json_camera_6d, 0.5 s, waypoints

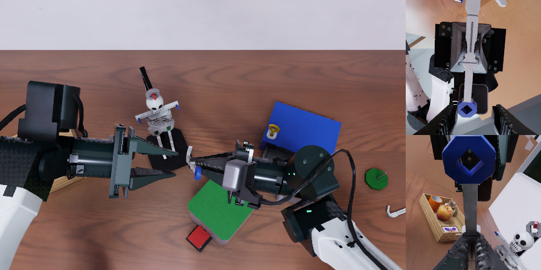R -11 50 549, -99 -16 4, 16 -98 -12, 8. L -51 44 499, 95 10 30, 12 -99 -7, 23. Camera 803, -1 -44 -90
{"right": {"position": [-0.011, 0.050, 0.549], "rotation": [-0.059, 0.110, -0.992, 0.156, -0.981, -0.118], "gripper": 0.008}, "left": {"position": [-0.051, 0.044, 0.499], "rotation": [-0.293, -0.100, 0.951, 0.121, -0.990, -0.067], "gripper": 0.023}}

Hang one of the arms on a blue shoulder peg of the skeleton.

{"right": {"position": [-0.017, 0.050, 0.564], "rotation": [-0.145, -0.026, -0.989, 0.290, -0.957, -0.017], "gripper": 0.000}, "left": {"position": [-0.069, 0.048, 0.494], "rotation": [-0.254, -0.174, 0.952, 0.156, -0.978, -0.137], "gripper": 0.023}}
